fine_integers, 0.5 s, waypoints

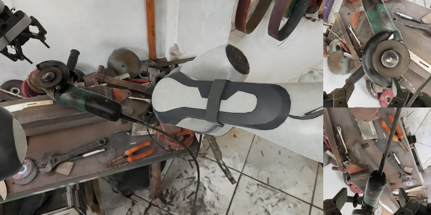R 462 17 304, 38 50 -78, -90 41 -17, 88. L 701 319 349, 8 -31 -95, -52 80 -30, 69. Camera -5 65 926, 58 -13 -81, -21 -98 0
46211,1655,30388,-14060,20477,2811,8780,70098,31905,34881,8508,-29754,5034,6914

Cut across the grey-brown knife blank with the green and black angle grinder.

48655,7077,27920,-10856,21622,4371,8780,74241,30588,33101,2773,-30841,5475,6910
